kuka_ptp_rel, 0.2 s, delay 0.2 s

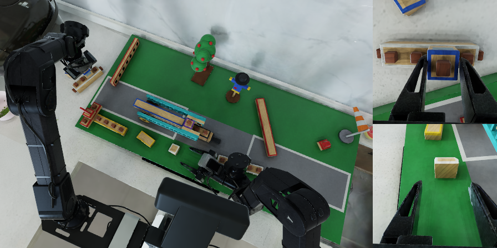R joints 42 128 -34 -78 32 -28, 264 42 55, 15 94 -31, 99 -17 -1, 53. L joints 22 122 -101 35 10 -47, 436 538 63, 16 36 -92, 92 -38 1, 31. Camera 179 19 740, 27 10 -96, 35 -94 0

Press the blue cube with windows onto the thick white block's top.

R: GRIP(53.7)
L: PTP_REL {A1 0.08, A2 0.56, A3 -0.21, A4 0.01, A5 -0.07, A6 0.07}
L: GRIP(0.0)
